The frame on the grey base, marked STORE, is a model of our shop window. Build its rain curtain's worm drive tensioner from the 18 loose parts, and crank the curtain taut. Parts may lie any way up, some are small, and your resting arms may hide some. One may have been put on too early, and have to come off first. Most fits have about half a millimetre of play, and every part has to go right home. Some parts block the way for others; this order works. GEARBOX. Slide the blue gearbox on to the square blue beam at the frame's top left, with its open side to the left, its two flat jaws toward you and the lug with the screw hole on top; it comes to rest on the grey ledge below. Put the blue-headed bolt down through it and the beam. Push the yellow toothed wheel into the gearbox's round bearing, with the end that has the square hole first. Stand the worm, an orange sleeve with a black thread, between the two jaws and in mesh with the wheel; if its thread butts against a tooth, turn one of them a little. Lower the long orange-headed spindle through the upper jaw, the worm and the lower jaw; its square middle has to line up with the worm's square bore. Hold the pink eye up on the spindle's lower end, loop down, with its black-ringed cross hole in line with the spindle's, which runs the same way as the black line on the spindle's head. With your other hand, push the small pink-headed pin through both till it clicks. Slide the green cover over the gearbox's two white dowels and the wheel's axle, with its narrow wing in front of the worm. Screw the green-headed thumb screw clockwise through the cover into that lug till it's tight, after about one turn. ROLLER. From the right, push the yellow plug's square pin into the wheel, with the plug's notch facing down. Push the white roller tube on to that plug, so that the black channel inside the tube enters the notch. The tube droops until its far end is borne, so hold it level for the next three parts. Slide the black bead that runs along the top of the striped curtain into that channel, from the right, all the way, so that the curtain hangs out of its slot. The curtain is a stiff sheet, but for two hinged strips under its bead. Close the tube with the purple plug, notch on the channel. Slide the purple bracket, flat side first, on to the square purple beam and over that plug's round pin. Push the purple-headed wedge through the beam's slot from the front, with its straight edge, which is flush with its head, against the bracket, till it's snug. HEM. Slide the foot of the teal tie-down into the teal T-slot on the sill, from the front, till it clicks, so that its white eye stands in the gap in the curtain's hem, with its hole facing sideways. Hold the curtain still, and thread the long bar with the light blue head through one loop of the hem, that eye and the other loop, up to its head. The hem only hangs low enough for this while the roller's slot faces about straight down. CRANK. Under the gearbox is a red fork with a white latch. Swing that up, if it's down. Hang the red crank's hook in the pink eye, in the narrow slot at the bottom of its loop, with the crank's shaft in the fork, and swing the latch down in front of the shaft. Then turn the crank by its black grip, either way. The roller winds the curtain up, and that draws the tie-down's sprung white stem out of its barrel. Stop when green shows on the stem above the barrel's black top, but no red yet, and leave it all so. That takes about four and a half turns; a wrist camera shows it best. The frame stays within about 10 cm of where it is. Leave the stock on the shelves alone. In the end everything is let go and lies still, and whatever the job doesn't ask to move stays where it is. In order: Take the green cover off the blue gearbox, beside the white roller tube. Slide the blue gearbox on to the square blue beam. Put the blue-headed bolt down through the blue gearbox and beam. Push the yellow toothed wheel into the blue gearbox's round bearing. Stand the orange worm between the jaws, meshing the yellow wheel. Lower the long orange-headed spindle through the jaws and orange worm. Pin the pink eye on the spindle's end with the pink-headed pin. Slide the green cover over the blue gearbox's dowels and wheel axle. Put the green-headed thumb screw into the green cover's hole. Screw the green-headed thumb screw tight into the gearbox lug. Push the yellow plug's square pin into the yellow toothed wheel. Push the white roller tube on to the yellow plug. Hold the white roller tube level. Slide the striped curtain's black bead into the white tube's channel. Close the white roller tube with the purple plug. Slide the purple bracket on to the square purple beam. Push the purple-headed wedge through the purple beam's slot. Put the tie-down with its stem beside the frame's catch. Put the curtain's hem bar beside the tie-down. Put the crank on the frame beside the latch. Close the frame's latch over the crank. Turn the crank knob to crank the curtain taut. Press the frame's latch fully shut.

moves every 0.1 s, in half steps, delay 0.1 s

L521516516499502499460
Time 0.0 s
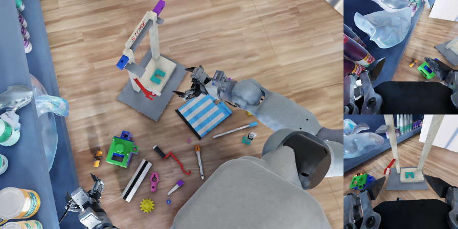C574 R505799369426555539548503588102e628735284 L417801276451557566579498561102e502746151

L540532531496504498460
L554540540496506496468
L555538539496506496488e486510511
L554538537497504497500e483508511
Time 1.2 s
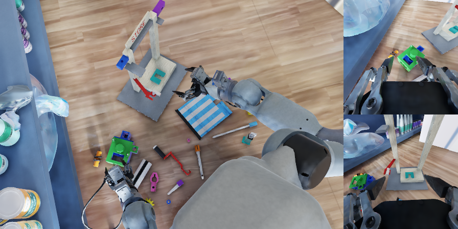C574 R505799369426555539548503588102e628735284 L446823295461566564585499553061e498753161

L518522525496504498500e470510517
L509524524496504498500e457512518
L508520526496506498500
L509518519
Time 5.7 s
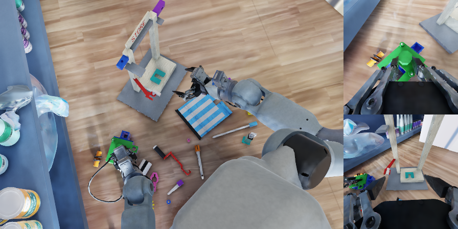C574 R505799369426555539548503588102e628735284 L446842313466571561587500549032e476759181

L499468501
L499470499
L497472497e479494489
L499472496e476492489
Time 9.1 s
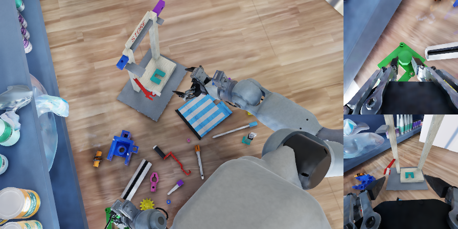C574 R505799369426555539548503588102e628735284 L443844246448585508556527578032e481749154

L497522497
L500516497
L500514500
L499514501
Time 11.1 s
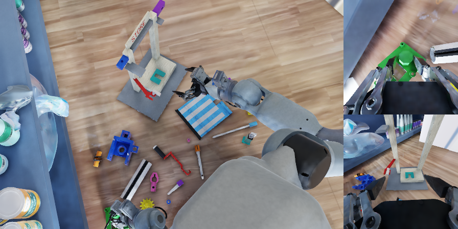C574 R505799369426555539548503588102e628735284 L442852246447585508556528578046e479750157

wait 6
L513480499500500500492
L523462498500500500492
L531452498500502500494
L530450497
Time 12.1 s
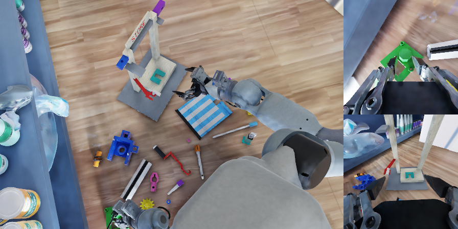C574 R505799369426555539548503588102e628735284 L446846245447584507556529578040e480749156

L520470501
L507490502
hold
hold
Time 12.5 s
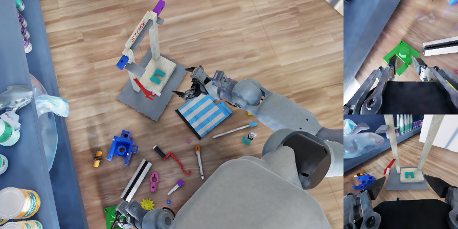C574 R505799369426555539548503588102e628735284 L449842245447585508557528578039e481748154

L497498503e499500499
L494496514503502500500e499500501
L486494532508506500500e500502503
L480490552514508503500e501504507
L474488563515510505500e502506511
L474486574517512503500e502508514
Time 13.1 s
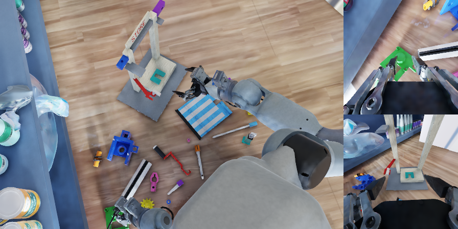C574 R505799369426555539548503588102e628735284 L447841254447583518561523576039e481749155

L469480581518514505500e502510514
L469474590521518505500e504510516
L472472595521522505500e502510517
L473470597520524506500e502512520
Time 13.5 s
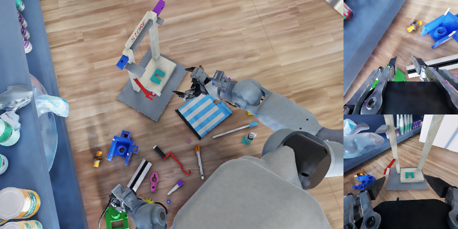C574 R505799369426555539548503588102e628735284 L442836272448577537571514569039e482751158

L477466598520526506500e505512523
L481466594518528508500e505512523
L484466589515530508500e503512524
L492470585512530507500e505512526
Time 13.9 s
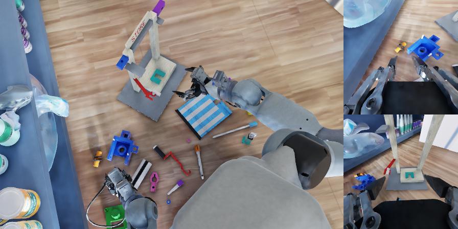C574 R505799369426555539548503588102e628735284 L440829292455569557584510554039e483753162

L495472576508532506500e503512527
L502478567507534504500e503512527
L501484557504532504500e503512527
L507492545498532504500e505512528
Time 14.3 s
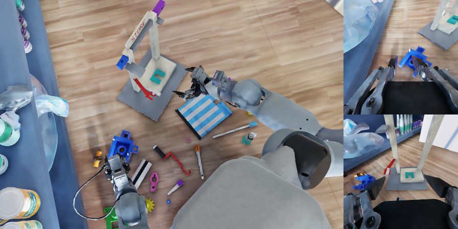C574 R505799369426555539548503588102e628735284 L442825306469564570594511532039e484755167

L509498536494532503500e505512528
L508506523493530501500e505510528
L508512512490528501500e503510527
L510518502487526498500e503508527
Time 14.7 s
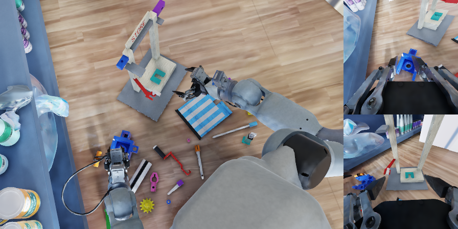C574 R505799369426555539548503588102e628735284 L446826311485568572599514508039e486757172

L510520493486524497500e503508527
L505524485483522497500e502508526
L506526478483520497500e502508526
L505522476483516494500e503506524
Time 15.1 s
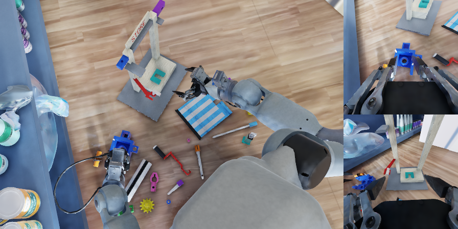C574 R505799369426555539548503588102e628735284 L450831308499576565599512488039e486759177

L505522470483514494500e502506523
L502520470483512494500e501506521
L502518470483510494500e501504518
L502514473486508494500e501504518
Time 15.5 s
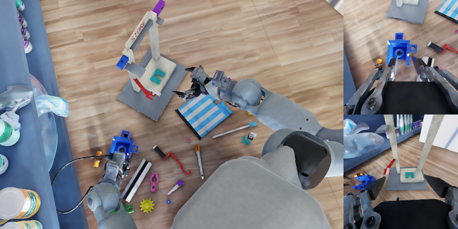C574 R505799369426555539548503588102e628735284 L452836301509584554597505477039e487760180

L501510477489506494500e502504514
L499508479490504495500e500502511
L498504486494502497500e500502508
L497502494e500502506
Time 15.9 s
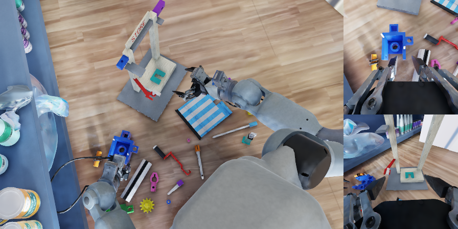C574 R505799369426555539548503588102e628735284 L453838296513587548596500473039e487760183

Le498500504
hold
hold
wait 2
L501520510499500499487
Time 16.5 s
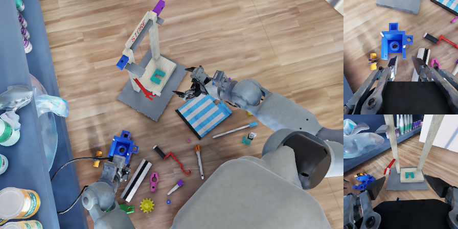C574 R505799369426555539548503588102e628735284 L453838296513587548596500473039e488760184

L504538519499500499487
L508540520499500499491
L509534516
L507526516e480500508
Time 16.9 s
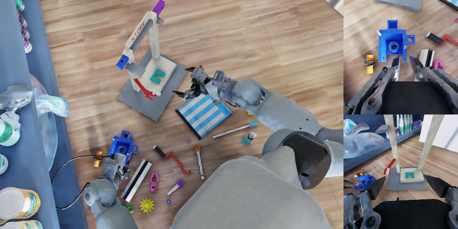C574 R505799369426555539548503588102e628735284 L454845300514587547596499474027e487761187

L504522513e476498503
L500514503
L501512504
L501512507
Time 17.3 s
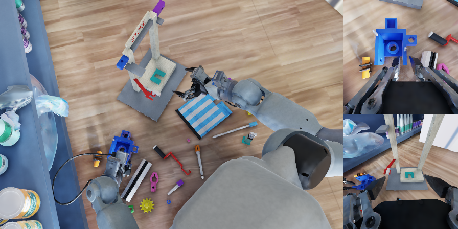C574 R505799369426555539548503588102e628735284 L454848301514587547596499474027e484761188

L504514510e483498502
L504512510e479498501
L500514506
L500510503
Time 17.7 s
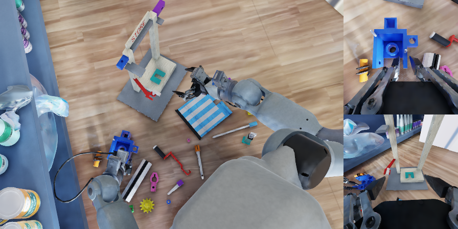C574 R505799369426555539548503588102e628735284 L455851303514587547596499474027e483761189

L501504501
hold
L501500504
L501500504
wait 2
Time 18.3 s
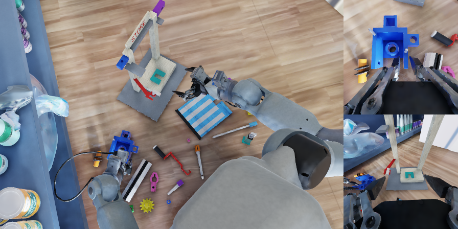C574 R505799369426555539548503588102e628735284 L455851303514587547596499474027e482761189

L501500501500500500474
L501500501500500500474
L500500500500500500483
L500500500500500500492
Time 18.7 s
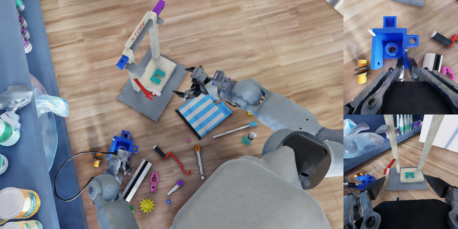C574 R505799369426555539548503588102e628734285 L455851303514587547596499473010e482761189

L500500500500500500491
L500500500500500500491
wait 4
R486480502507486504500 L500484500
R470460506514472506500 L500470500
R467454515518468508500 L499460501
R466454513518468508500 L499458501
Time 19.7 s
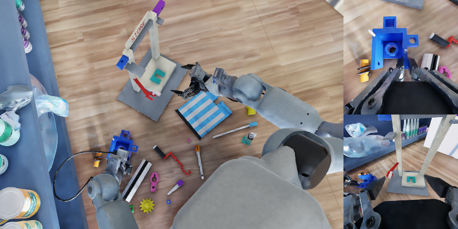C574 R500792370418549530533497594102e629732291 L455847303514587547597498474010e482761188

R469458510518468508500 L501456507513496491491
R467454512518468508500 L502454514525492482491
R467456512518468508500 L497454511526488478491e505496470
R466454513518468508500 L498450513526486475491e501496475
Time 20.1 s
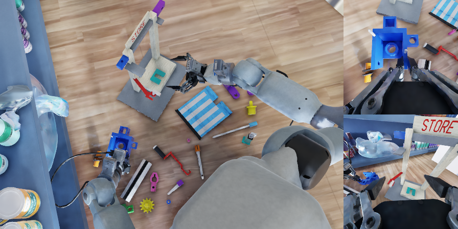C574 R493783371410541516511486598102e627730302 L457838306521578559597490478010e484760185

R467454515518468508500 L497444517525486477491
R467454515518468508500 L498442518525486477491
R467454515517468509500 L502434526525486477491
R464454514517468509500 L502430526523484475491e510498488
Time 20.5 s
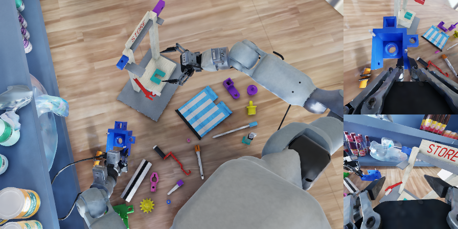C574 R487773372406534498489474596102e622729313 L457827310527562573596477484010e486760182

R480474514510482505500 L502426528522484474491e503498486
R494492511 L502432526519486477491
L502456517513490485491
L504452519513490485491
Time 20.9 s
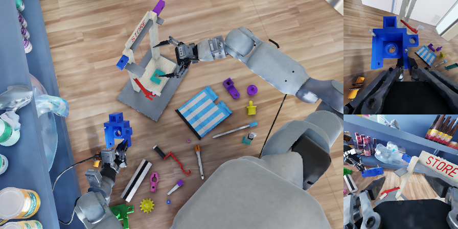C574 R484770374406532492482470594102e618729318 L458814316528548583593464490010e488760181

L503438524515486478491e503498489
L504446521513490482491e488496481
L508454517510492485491
L511440526513488479491
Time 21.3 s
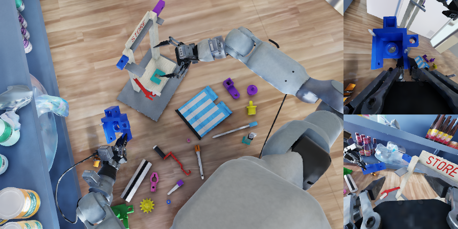C574 R484770374406532492482470594102e618729318 L458805320527537589587452494010e490760180

L506446524512488483491e506498495
L502446523510488482491e498498489
L509442524512488478491
L512446524510492482491
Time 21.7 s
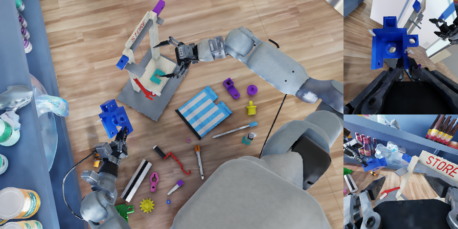C574 R484770374406532492482470594102e618729318 L460794325523525594579439497010e492760180

L508446523509490480491e508500500
L501436527511486476491e510500499
L512448522509492483491
L515448525509490480491
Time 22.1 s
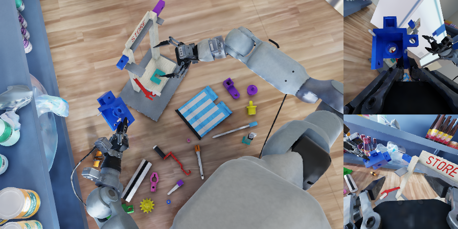C574 R484770374406532492482470594102e618729318 L461784330519517597570429499010e496760182

L510440531509488472491e524500511
L508450523509492480491e497500497
L509454522508492482491
L510444529507488472491
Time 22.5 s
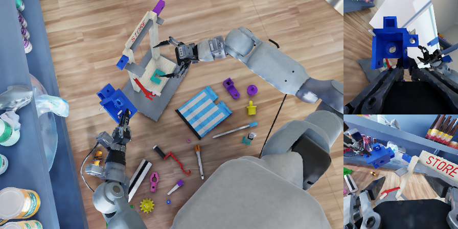C574 R484770374406532492482470594102e618729318 L462776335513510599558418501010e500760185

L514432536510488464491e535500525
L508438531510488466491e512500513
L508466520505494482491
L512466522505496482491
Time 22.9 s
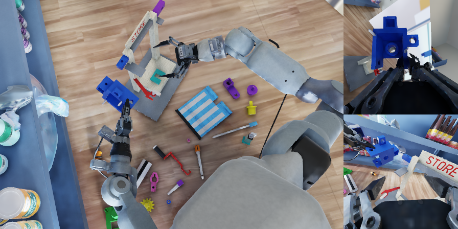C574 R484770374406532492482470594102e618729318 L464766341507504600539408500010e505760188

L508466523504494475491e494502503
L511464520505494479491e487502498
L511472517503496483491
L509480516503498480491
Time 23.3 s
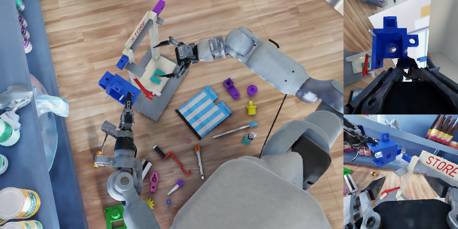C574 R484770374406532492482470594102e618729318 L465762345503502600523403501010e504760189

L509478516503498480491e487502501
L505484511500498486491e476502495
L510488510500498486491
L509486513503498483491
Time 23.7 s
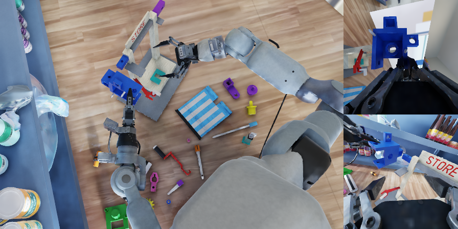C574 R484770374406532492482470594102e618729318 L467760348502501600511401501010e503761189

L509488513502498479491e484502501
L507496510501498483491e468504492
L505494506502500493491
L503494503
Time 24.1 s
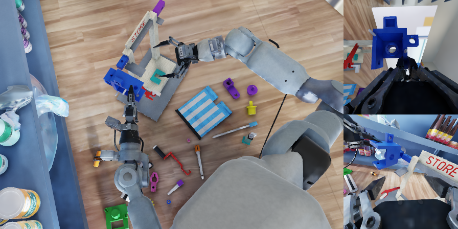C574 R484770374406532492482470594102e618729318 L468759350500500600499400500010e501761190

L500496500
L500494500
L500494500
L500494500
L500494500
L500494500
L500496500
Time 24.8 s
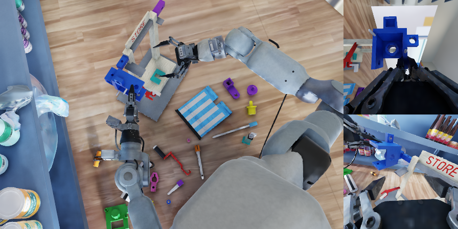C574 R484770374406532492482470594102e618729318 L468759350500500600499400500010e501761190

L499496499
L499498499
L500500500
hold
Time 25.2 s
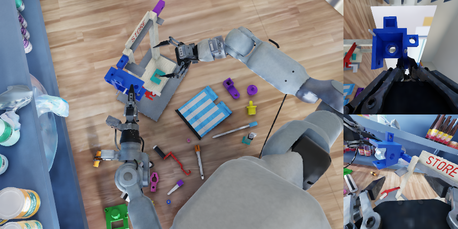C574 R484770374406532492482470594102e618729318 L468759350500500600499400500010e501761190

hold
L505500509
L511498514497502500491
L512496516e459504500
L508494512e445502491
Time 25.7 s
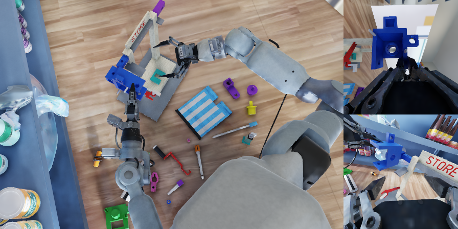C574 R484770374406532492482470594102e618729318 L469758352500501600498400501010e499761190

L508500509
L511502509
L508504509e458500496
L507502510e445498497
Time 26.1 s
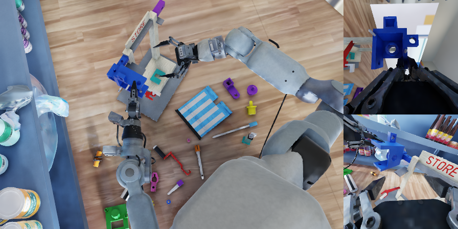C574 R484770374406532492482470594102e618729318 L470758353500501600498400501010e492761190

L508502512
L505500511
L501500510e459496503
L500500508e459496500
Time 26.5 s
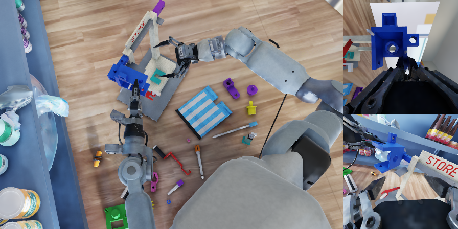C574 R484770374406532492482470594102e618729318 L472758355501501600497400501010e486761189

L498500504
L494498503
L493498501
L493498501
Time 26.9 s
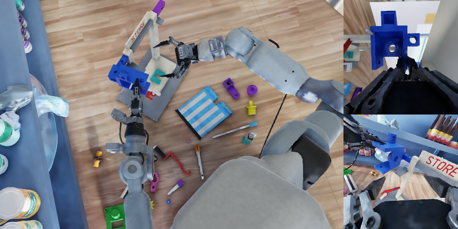C574 R484770374406532492482470594102e618729318 L473759355502501600498400501010e481761189

L493498501
L493500501
L493500501
L493498501
L493498501
L494500503
L494500503
L493498501
L494500497
L496502493500500500491
L496500493e473496492
Le476496495
L504498502
L506496500
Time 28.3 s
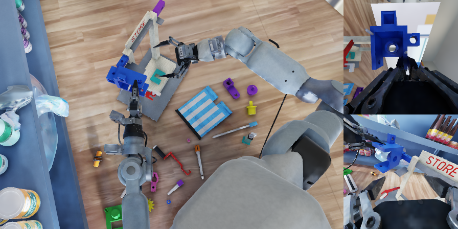C574 R484770374406532492482470594102e618729318 L472759354501501600499400501010e479760188

L503498500
hold
hold
L496498493500516500491
L492496486500528500491
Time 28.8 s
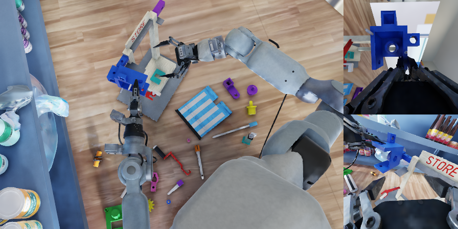C574 R484770374406532492482470594102e618729318 L474758354507501600497400501010e477760188

L475498488500520503491
L486498500501508501491
L497502506e474494505
L500502508e476494506
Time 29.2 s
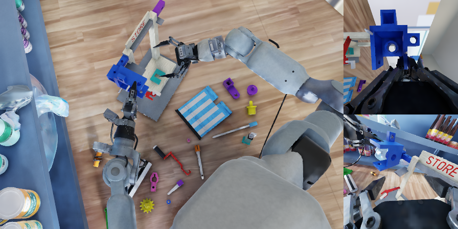C574 R484770374406532492482470594102e618729318 L471758353516500599498400500010e469758188

L504504510
L505502509
L504502510
L504500510
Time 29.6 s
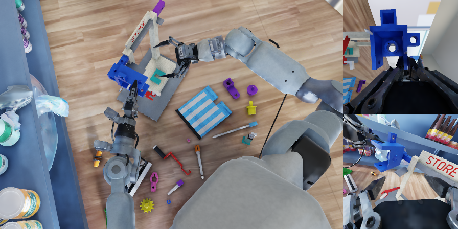C574 R484770374406532492482470594102e618729318 L472758354516500599498400501010e467758189

L504500510e483496508
L501500507e481494506
hold
hold
